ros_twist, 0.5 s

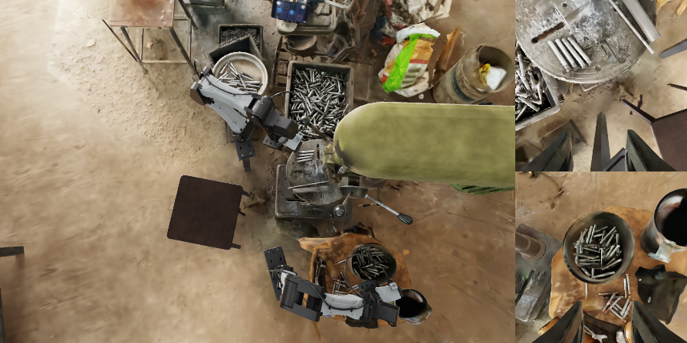R 345 -446 436, 56 4 -83, 12 -99 3, 35. L 139 174 545, 30 -28 -91, -69 -72 0, 38. Camera -40 -110 1666, 5 18 -98, 96 -26 0

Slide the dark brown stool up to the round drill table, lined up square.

right_twist: {linear: {x: -0.029, y: 0.075, z: 0.022}, angular: {x: 0.00, y: 0.00, z: 0.20}}
right_gripper: {position: 0.029}
left_twist: {linear: {x: -0.025, y: -0.021, z: -0.013}, angular: {x: 0.01, y: 0.00, z: -0.17}}
left_gripper: {position: 0.032}
